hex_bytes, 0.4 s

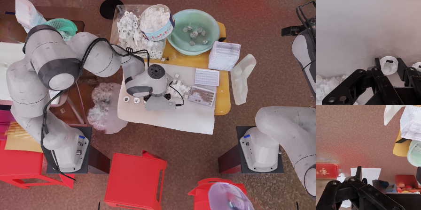R 535 821 618, -2 88 48, -100 -1 -3, 87. L -23 1197 467, -1 100 0, -100 -1 -4, 32. Camera 1217, -2 93 36, 100 2 0

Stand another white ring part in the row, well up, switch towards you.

8008008008008008000188018028057F97F87FA806
